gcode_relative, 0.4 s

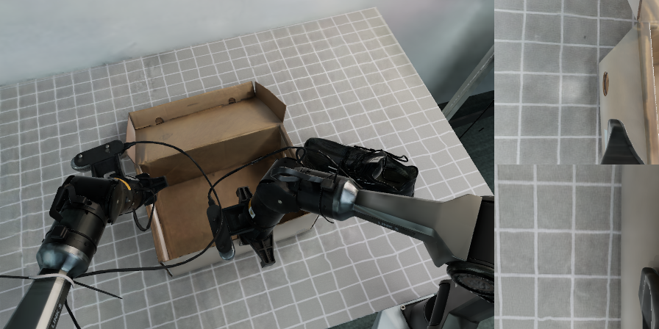R 227 5 107, 0 26 -97, 100 3 1, 3. L 354 176 151, 41 -9 -91, 4 -99 12, 36. Camera 26 58 810, 44 -13 -89, -28 -96 0

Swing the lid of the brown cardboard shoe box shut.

T1 G91 G1 X0.0 Y0.0 Z0.0 A0.0 B0.0 C0.0 S0.4
T2 G91 G1 X29.3 Y11.1 Z7.1 A-14.8 B7.0 C2.3 S52.5
